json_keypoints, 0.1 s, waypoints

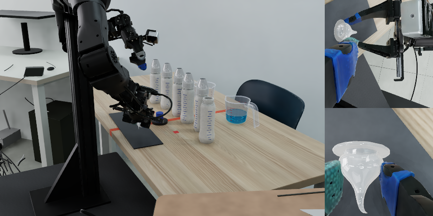R 162 -87 46, 36 64 -68, 76 -63 -20, 21. L 216 5 230, 5 -80 -60, -35 -58 74, 54. Camera -270 -1127 508, 42 84 -34, 90 -45 0
{"right": {"points": [119.2, -164.1, 127.4, 146.3, -73.9, 50.2, 177.7, -99.9, 42.0]}, "left": {"points": [210.5, 100.8, 302.6, 203.4, -16.2, 257.6, 229.1, 26.5, 203.1]}}

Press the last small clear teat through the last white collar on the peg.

{"right": {"points": [150.4, -152.1, 167.2, 150.8, -99.0, 58.0, 166.1, -131.6, 48.6]}, "left": {"points": [210.4, 100.1, 302.5, 203.2, -16.9, 257.1, 229.1, 26.8, 202.1]}}
